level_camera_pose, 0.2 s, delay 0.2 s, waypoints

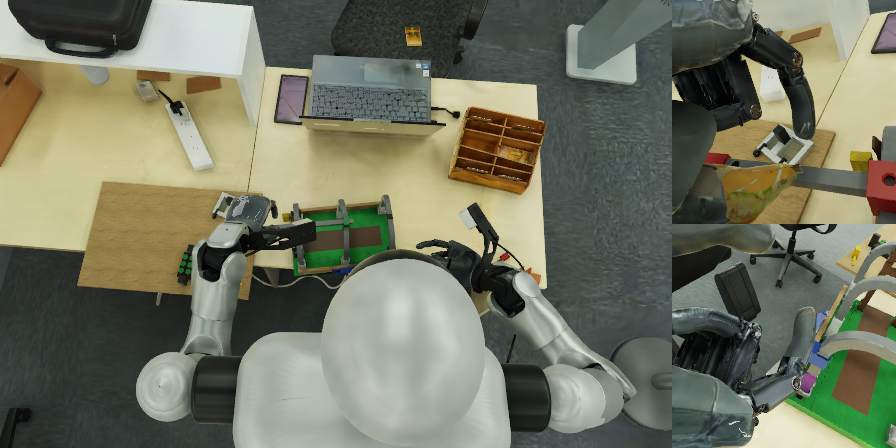R 191 1112 319, -100 -6 1, -4 72 69, 41, tips 26 104 128, 18 151 137, 2 107 74, -19 110 78, -39 109 74. L -140 1129 393, 19 98 0, 10 -2 -99, 22, tips 55 -114 113, 57 -143 128, 28 -105 67, 7 -114 72, -12 -119 68. Camera 1323, 0 94 33, 100 0 0
R548778330400494501496572569041t500500500i500500500m500500500r500500500l500500500 L465782348519598500510498401022t500500500i500500500m500500500r500500500l500500500

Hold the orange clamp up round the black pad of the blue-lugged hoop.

R575786327404528496514559579038 L455780346516599505506504400028
